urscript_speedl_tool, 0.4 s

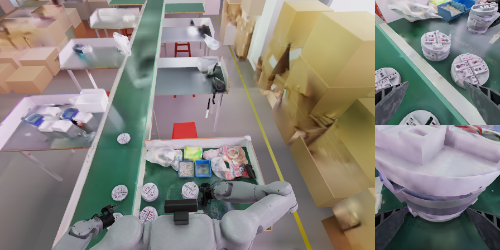R 53 1207 407, -69 71 15, 22 0 98, 82. L -376 1106 279, 47 67 57, 77 1 -64, 83. Camera 1223, 0 76 65, 100 1 0

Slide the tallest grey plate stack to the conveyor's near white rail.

speedl(in_tool([0.041, -0.014, 0.040, -0.07, 0.01, 0.08]), a=5) # right
rq_move(2) # right
speedl(in_tool([-0.024, 0.048, 0.017, -0.15, -0.07, 0.13]), a=5) # left
rq_move(0) # left
